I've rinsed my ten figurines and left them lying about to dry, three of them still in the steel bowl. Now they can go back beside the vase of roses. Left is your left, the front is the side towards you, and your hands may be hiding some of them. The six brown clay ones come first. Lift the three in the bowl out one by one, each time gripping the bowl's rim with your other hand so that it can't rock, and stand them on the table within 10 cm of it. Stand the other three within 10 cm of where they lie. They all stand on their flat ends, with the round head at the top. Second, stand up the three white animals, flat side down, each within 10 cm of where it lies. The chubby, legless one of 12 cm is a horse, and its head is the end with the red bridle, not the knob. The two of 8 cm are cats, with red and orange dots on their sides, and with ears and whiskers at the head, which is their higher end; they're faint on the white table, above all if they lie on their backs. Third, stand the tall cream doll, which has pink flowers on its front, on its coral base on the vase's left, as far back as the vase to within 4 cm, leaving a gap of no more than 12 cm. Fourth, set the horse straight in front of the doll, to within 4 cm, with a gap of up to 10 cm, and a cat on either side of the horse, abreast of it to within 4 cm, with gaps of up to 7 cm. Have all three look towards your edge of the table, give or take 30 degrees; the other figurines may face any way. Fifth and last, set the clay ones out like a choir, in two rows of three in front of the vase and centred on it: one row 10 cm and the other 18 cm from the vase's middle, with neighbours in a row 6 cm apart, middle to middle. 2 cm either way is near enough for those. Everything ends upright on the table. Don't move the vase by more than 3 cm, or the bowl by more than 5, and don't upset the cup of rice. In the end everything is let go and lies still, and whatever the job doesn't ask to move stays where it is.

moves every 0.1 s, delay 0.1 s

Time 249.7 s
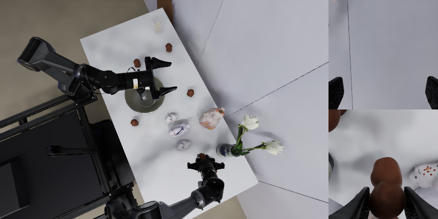C576 R545718242503588548400502503035 L505646316595523521479498598087

R526528492503507501490
R517525494502505501490
R511519496501503500490
R508513497
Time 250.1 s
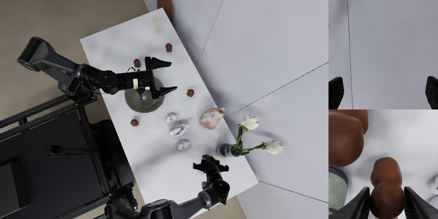C576 R551725240503587550400499509035 L505646316595523521479498598087

R507510497
R507510497
R506511497
R505509496501502499520
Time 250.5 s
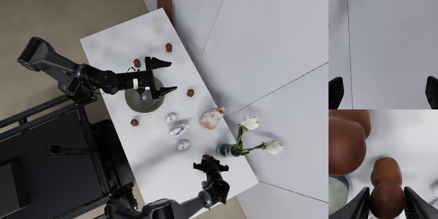C576 R551726240504587550400499509035 L505646316595523521479498598087

R505508496501502499520
R504507496500502499517
R504508496
R503508496
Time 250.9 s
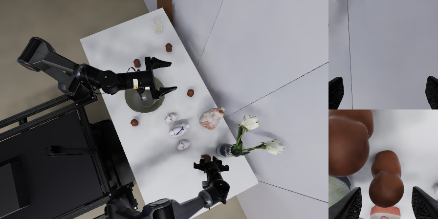C576 R552727240505586551400500509053 L505646316595523521479498598087

R503508496
R502508496
R500497497
R499484498
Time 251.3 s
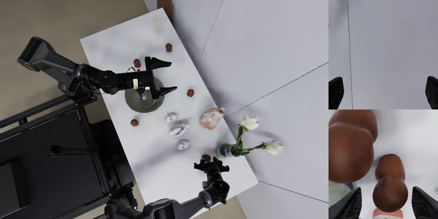C576 R553728240506586550401501510053 L505646316595523521479498598087

R499469499
R499456498
R499463499
R499476499
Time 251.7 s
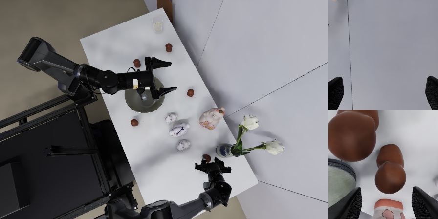C576 R553721239506586550401501511053 L505646316595523521479498598087

R499488499
R498493499
R499493499
R499493499
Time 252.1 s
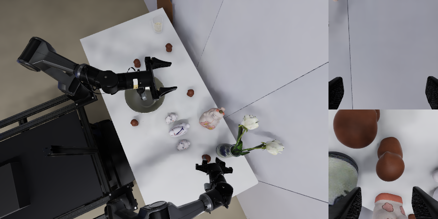C576 R553718239506586550401501511053 L505646316595523521479498598087

R500493499
R500495500
R500497500
hold
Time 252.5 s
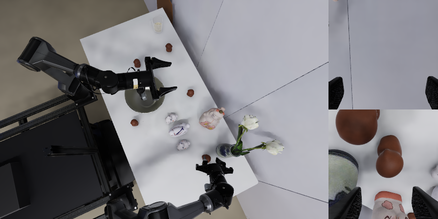C576 R553717239506586550401501511053 L505646316595523521479498598087

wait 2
R488498507501497501509
R476495514501494501509
R465494520501491502505
R459495524501490502500
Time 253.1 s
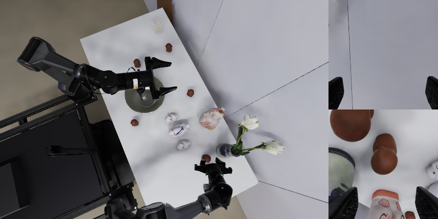C576 R550715240505586550400501509061 L505646316595523521479498598087

R457495525501489502500
R457496524501489502500
R457496522502489502500
R457497521502489502500
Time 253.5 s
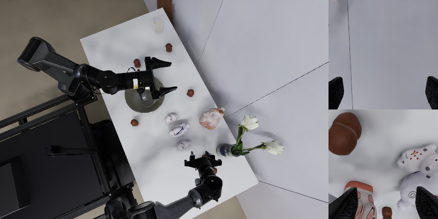C576 R537713247498586550400499498061 L505646316595523521479498598087

R456498520502489502500
R456498520502489502500
R455498519502490501500
R455499518502490501500
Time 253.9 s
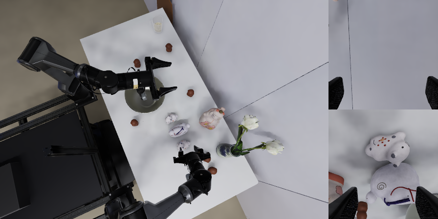C576 R525711252491586551401497488061 L505646316595523521479498598087

R456500517502490501500
R458501516503490501500
R458502516503490501500
R458503516503490500500
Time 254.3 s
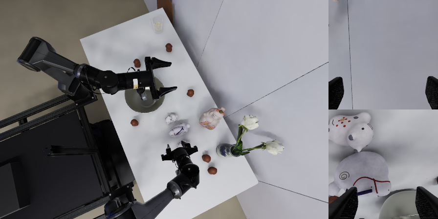C576 R509710257482584551403494475061 L505646316595523521479498598087

R458504518503490500500
R458505519504490500500
R459506520504490501500
R460506521504490501500
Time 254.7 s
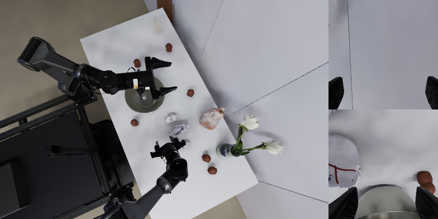C576 R496710262475583551407494464061 L505646316595523521479498598087

R461507522505491500500
R461508523505491500500
R461509523505491499500
R462509524505491499500
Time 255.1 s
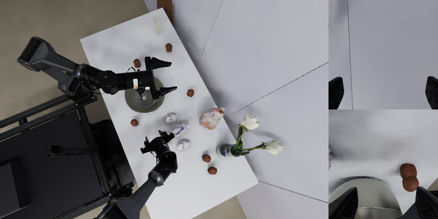C576 R483712269469580551411495454061 L505646316595523521479498598087

R464511522504492500500
R469512519503493500500
R473513514502495500500
R483512509501497500500
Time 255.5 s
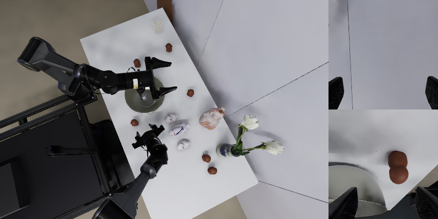C576 R472713276465577553416498446061 L505646316595523521479498598087

R486511507500498500500
R487511506500498500500
R486512506
R487512505500498500500
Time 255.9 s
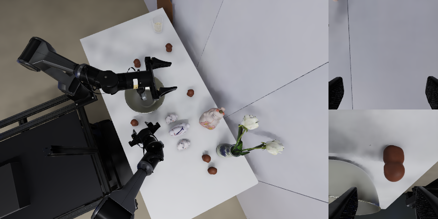C576 R468714278463577553418500443061 L505646316595523521479498598087

R489511504
R489511504499498500500
R489511504499498500500
R490511503
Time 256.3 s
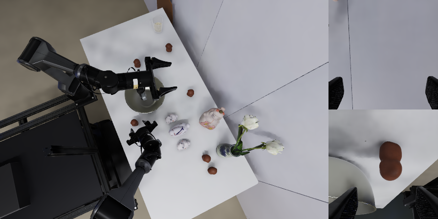C576 R465714280462576553419500442061 L505646316595523521479498598087

R493510502
R495509501
R497509500
R497509499
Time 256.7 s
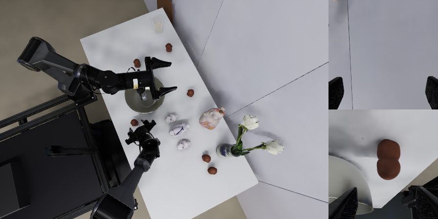C576 R464715281462576553419501441061 L505646316595523521479498598087

R497509499
R497509499
R498507500
R499504500
R499502500
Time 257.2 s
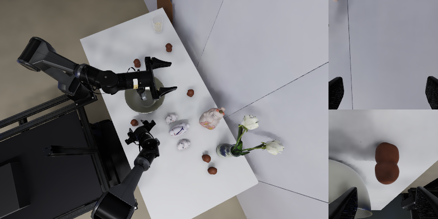C576 R463717281462576552419500441061 L505646316595523521479498598087

hold
hold
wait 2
R496510504501499501500
R492520508
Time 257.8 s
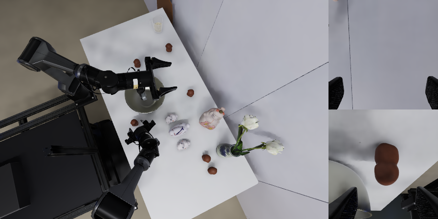C576 R463717281462576552419500441061 L505646316595523521479498598087

R490525511
R490523513
R492518513
R493514512
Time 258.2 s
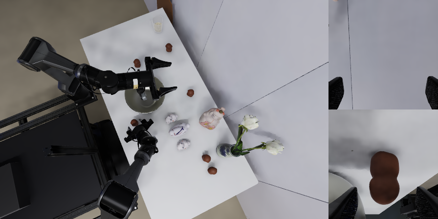C576 R460724283460576552420499440061 L505646316595523521479498598087

R496509510
R498505509
R500501507502500499489
R501498505502500499489
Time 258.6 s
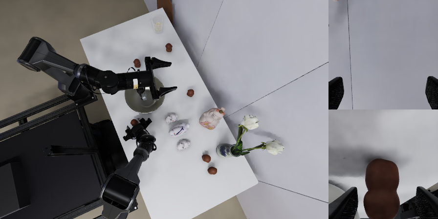C576 R457729285460576551420498440059 L505646316595523521479498598087

R502497505502500499494
R501497504
R501497503
R501497503
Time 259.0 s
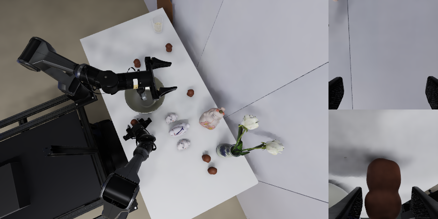C576 R457730286461576552420499440052 L505646316595523521479498598087

R501498503501500500460
R501498503501500500460
R501498501500500500462
R500499500500500500465
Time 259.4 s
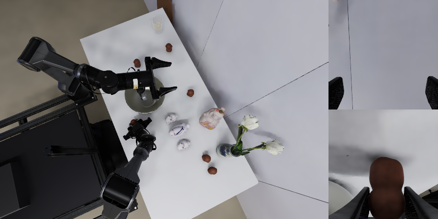C576 R457729287461576552420500440035 L505646316595523521479498598087

R500499500500500500465
R500500500500500500465
R500485500
R500469500
R500472500
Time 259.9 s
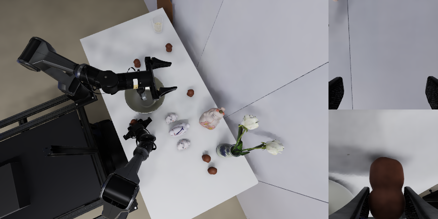C576 R458729287461576552420500441035 L505646316595523521479498598087

R498481499
R496491498
R496494499
R496495499
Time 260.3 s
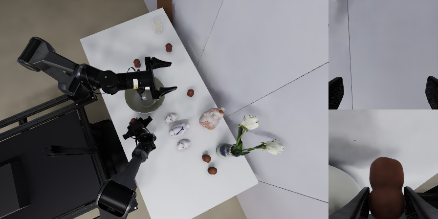C576 R458723287462577552419501441035 L505646316595523521479498598087

R496495499
R497496499
R498497499
hold
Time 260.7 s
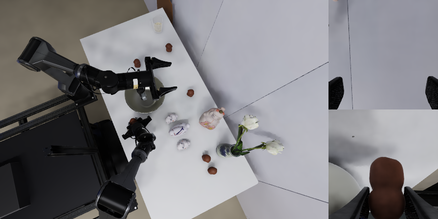C576 R458722287461576552420500440035 L505646316595523521479498598088

hold
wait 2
R511500492499502501490
R523499484498504502490
R532499476498506503490
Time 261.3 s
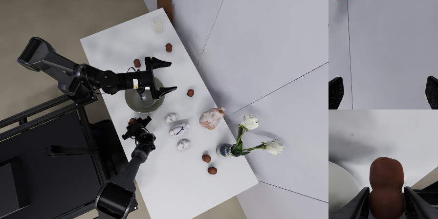C576 R458721286461576552420500440035 L505646316595523521479498598088

R537500473497507504490
R535500471497507504490
R534500471498507503490
R533500470498507503490
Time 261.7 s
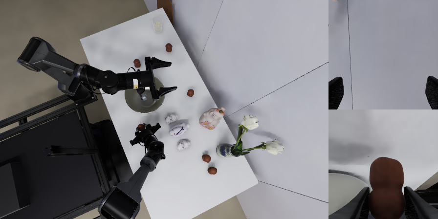C576 R469720278462576553415495447035 L505646316595523521479498598088

R533500470499507502490
R532500470499507502490
R532500470499507502490
R532501469499507501490
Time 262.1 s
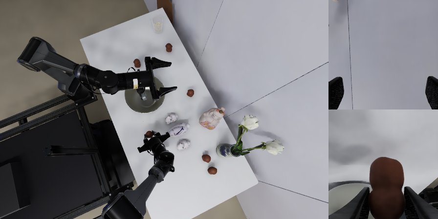C576 R480720269465575556411491455035 L505646316595523521479498598088

R532501469499507501490
R532502469499507500490
R532502469500507500490
R533502470500508499490
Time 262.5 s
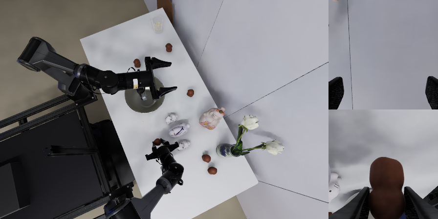C576 R490720259469575558407489464035 L505646316595523521479498598088

R534501471500508499490
R535501473500508498490
R536501473500508498490
R536503473500509499490
